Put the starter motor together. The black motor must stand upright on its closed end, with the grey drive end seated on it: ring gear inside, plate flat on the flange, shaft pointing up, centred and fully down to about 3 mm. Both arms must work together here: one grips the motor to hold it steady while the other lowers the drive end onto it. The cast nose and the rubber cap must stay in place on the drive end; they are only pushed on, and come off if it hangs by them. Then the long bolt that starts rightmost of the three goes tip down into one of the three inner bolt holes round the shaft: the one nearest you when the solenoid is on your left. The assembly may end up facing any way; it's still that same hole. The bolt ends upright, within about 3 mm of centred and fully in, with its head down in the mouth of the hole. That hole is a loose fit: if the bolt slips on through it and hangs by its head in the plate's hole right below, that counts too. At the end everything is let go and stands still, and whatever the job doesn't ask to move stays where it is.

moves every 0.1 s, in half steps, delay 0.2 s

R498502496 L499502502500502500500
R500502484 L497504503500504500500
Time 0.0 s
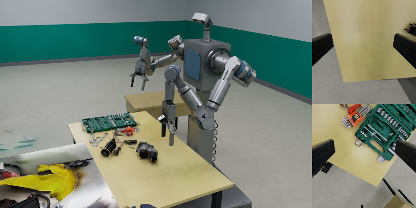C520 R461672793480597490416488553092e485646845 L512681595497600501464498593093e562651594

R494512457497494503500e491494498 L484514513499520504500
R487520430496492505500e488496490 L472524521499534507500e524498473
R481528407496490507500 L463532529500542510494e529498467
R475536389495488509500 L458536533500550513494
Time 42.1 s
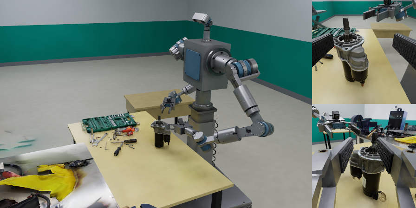C520 R514688722482505402402498517039e601656826 L521691688464517592593500537091e619649571

done
